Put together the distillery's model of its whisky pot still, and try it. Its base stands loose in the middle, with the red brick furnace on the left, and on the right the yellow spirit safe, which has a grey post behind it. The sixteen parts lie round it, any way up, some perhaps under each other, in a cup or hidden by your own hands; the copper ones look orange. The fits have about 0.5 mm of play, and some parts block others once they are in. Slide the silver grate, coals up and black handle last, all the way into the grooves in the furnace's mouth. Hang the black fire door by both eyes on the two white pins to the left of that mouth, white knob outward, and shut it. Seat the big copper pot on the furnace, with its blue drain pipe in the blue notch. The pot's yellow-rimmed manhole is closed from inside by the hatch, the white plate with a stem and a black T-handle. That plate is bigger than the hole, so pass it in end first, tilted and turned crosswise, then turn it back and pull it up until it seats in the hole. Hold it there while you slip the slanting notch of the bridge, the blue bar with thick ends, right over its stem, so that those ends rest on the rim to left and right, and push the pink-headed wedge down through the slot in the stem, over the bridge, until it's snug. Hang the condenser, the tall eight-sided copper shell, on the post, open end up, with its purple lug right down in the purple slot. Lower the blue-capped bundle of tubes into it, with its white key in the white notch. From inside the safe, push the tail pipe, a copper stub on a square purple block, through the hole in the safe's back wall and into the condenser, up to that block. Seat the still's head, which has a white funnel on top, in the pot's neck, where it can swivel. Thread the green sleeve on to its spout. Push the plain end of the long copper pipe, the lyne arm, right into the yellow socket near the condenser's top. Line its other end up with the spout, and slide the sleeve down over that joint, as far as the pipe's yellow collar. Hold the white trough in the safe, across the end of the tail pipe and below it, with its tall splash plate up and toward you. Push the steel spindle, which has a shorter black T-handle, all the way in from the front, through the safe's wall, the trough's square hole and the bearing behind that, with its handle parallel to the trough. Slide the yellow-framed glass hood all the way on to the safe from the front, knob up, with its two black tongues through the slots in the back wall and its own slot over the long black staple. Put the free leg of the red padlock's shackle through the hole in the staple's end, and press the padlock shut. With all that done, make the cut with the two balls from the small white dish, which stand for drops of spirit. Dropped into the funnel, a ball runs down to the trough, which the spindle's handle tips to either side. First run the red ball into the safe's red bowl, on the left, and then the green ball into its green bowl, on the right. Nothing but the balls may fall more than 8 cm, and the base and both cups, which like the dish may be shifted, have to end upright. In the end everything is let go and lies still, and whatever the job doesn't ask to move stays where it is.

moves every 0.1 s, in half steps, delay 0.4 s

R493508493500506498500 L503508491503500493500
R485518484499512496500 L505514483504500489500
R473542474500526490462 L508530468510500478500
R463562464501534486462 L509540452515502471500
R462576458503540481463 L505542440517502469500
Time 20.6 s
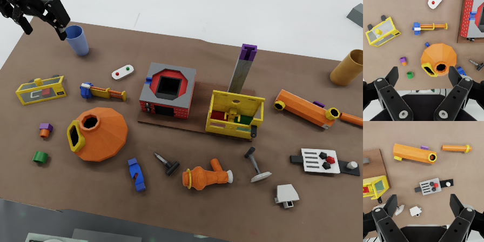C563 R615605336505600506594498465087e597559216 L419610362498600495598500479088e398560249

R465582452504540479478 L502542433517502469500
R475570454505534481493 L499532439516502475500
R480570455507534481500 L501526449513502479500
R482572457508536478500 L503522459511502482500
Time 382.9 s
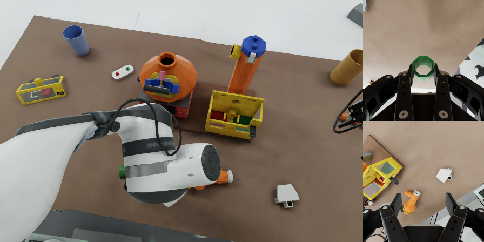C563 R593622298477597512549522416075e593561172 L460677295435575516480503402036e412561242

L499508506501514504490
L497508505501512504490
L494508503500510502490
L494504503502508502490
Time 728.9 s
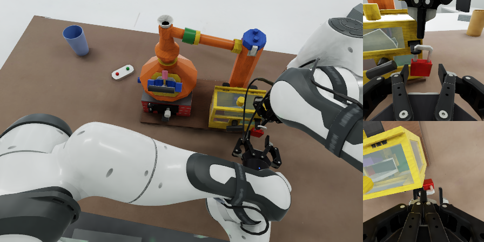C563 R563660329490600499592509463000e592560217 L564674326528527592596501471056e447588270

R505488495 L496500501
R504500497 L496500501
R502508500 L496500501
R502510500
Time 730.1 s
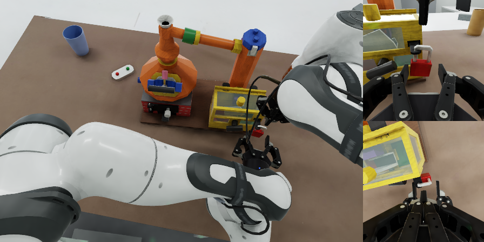C563 R564655326491600499592508463000e595559214 L564674326528528592596501471056e447588270

R499502506
R499500506
R501500504
hold
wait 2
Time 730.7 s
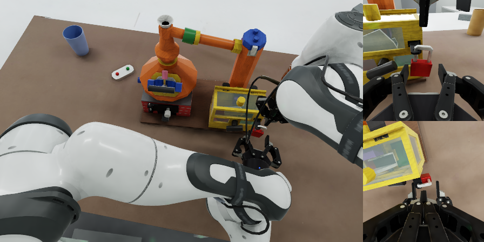C563 R564655327491600499592508463000e595559214 L564674327527528592596501471056e447588270

R500488500 L495496493
R500478500502500502500 L492494487
R504460497509500503500 L487490474
R509444494517498503500 L483486460
R523434484527498505500 L478474447
R533430470534498508500 L473464440
R550440450541498511500 L465442441
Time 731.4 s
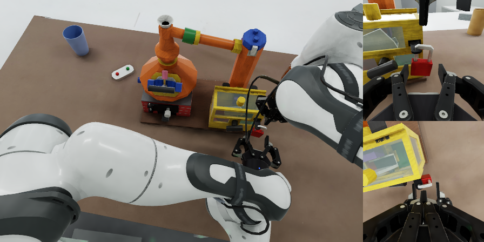C563 R564655327492600500593508463000e595559214 L563674326527528592596502471056e447588270

R565450435545498512500 L460424446
R565462431543496513500 L456410457
R558470430539496513500 L453400466
R547476436533496512500 L453402474
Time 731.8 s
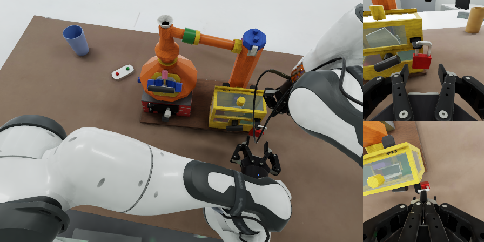C563 R568647330493599513593511465000e601558207 L562672320528529591595502470056e445584267

R541480446528498509500 L454404480502500500484
R536484453526498508500 L454408482502502500484
R533484459525498506500 L454408484502502500485
R524488465519498505500 L463432486
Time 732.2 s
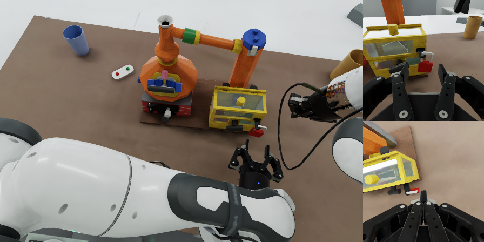C563 R579642326489594534593522469000e614559191 L557660313527528592596501472056e439577261

R519490468515498503500 L457432489
R517492470513498502500 L452432492
R519492472513498502500 L446424494
R516494475511498502500 L457438496
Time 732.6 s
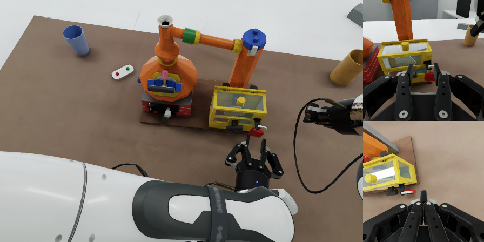C563 R585640322487588545592528473000e621563180 L551647311527528592596500472039e430569253

R510494476506498501500 L447438501498502502500
R506494479 L438442505494500501500
R503492481 L437446509492500501500
R503494481 L425446522484498499500
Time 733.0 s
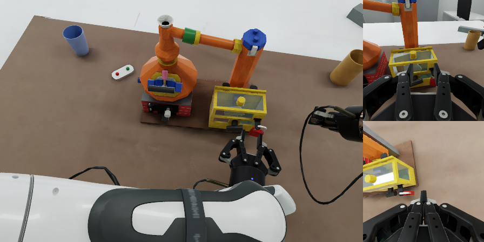C563 R587639321486586550592530474000e622564175 L546637311527529592596500472039e422564246

R503494481 L418450527473498499500
R505494483 L433462522479498498500
R503496485 L430466529475496496500
R502498489 L426480528467494498500
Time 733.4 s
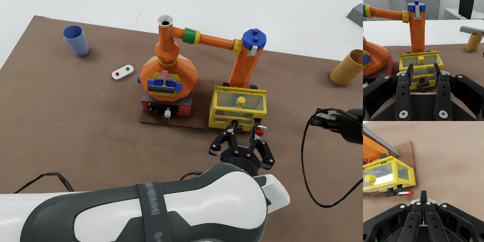C563 R588639320486585551592531474000e623565174 L539629312526534590596498473039e414561237

R501500496 L421490535457492500500
L414488542455490498500
L440494527469494499500
R501502504 L443502525469494499500
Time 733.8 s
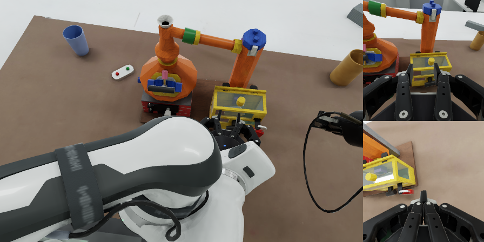C563 R588638318485584552592531475000e624566171 L529623316525547585597492476039e405560227

R501502504 L441514521465492500500
R501502504 L452516515472494503500
R501502504 L440516527470490505500
R501502504 L434518528465488506500
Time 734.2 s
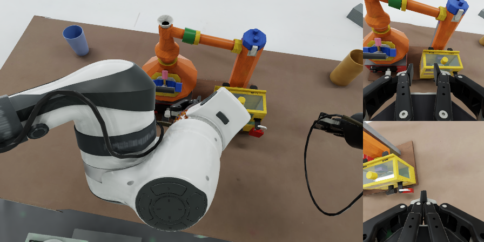C563 R588638317485584552592532476000e624567170 L517619324522564574598484485039e399559224

R501500504 L447514522469490508500
R501500506 L444512528469490508500
R501500506 L443516533467488506500
R501500506 L452520527469490508500
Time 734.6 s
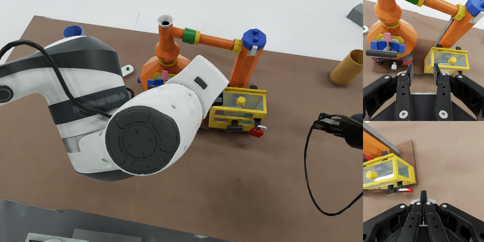C563 R588638317485584552592531476000e624567170 L509620329521575563598480493039e396559225

R501500506 L450524536467488508500
R501500506 L448530540465486508500
R501500506 L457534540467488508500
R501500504 L458540550467486508500
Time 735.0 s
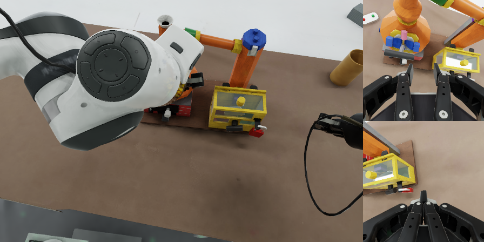C563 R588638317485584552592531476000e624567170 L498620335517584551598478503039e394559227

L457546557467484508500
L456546559467484510500
L453550564467484510500
L453554565469482510500
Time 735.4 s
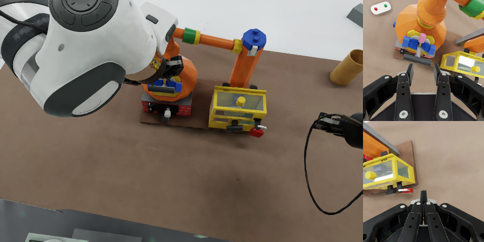C563 R588638318485584552592531476000e624567170 L488621340514591539597479515039e394559230

L451556566469482510500
L470546548477488508500
L472550548479488508500
L468554548479486508500
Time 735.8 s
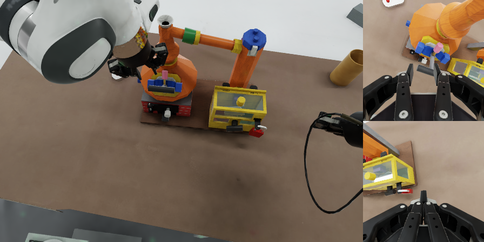C563 R589638318486584552592531476000e624566171 L478626348510596527595483527039e397559237

L459562554477482508500
L468554547481486508500
L470560550481486508500
L471564552481484508500
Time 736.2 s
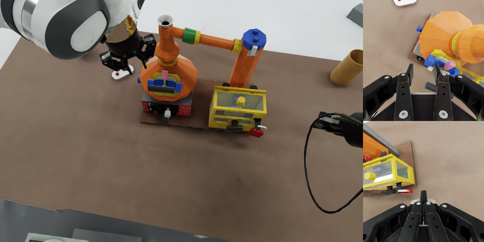C563 R589638318486584552592531476000e624566171 L472630355508598519592486536039e400559243

L465572555481482508500
L474562545483486509500
L474566547485484509500
L476570549485482507500
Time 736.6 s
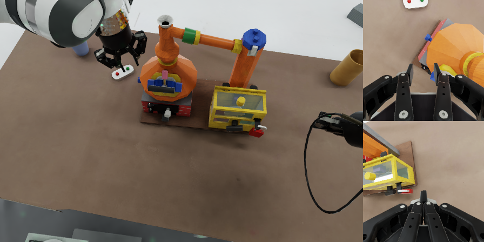C563 R589638318486584552592531476000e624566171 L464637363506599512588490546039e403561250

L471578554485478507500
L478568545487482506500
L476572547489480506500
L477576551491478506500
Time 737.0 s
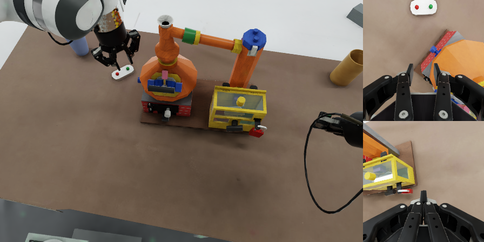C563 R589638318486584552592531476000e624566171 L458644370504600507584493554039e406563257

L474582556491476504500
L480572548492482503500
L479576551492482503500
L477580555495482505500
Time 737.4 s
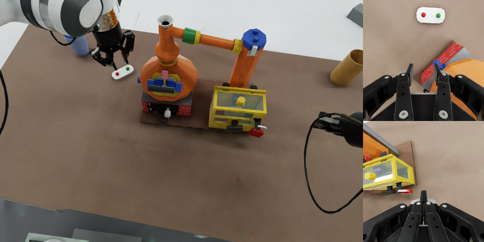C563 R588638318486584552592531476000e624566171 L452651376502600504579496562039e408565263

L474586560495480505500
L471594562494482503500
L472594560492486503500e508552580
L476588555492490503500e507550574
